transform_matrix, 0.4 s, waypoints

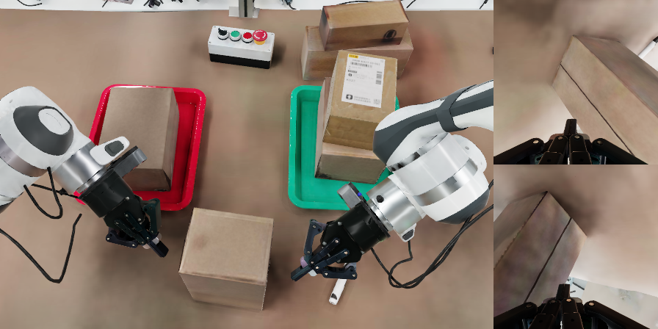R 189 -95 116, -45 77 -45, -65 -63 -42, 1. L 232 157 119, -53 -62 -58, 29 -77 57, 0. Camera -8 -3 860, 49 0 -87, 0 -100 0
right matrix: 0.607 -0.655 -0.451 0.189 -0.105 -0.628 0.771 -0.095 -0.788 -0.420 -0.450 0.116; gripper: 0.001
left matrix: 0.799 0.287 -0.529 0.232 -0.135 -0.771 -0.623 0.157 -0.586 0.569 -0.577 0.119; gripper: 0.000

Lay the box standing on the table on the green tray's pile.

right matrix: 0.607 -0.655 -0.450 0.191 -0.103 -0.626 0.773 -0.084 -0.788 -0.422 -0.447 0.112; gripper: 0.000
left matrix: 0.805 0.281 -0.523 0.230 -0.135 -0.771 -0.622 0.146 -0.578 0.571 -0.583 0.115; gripper: 0.001
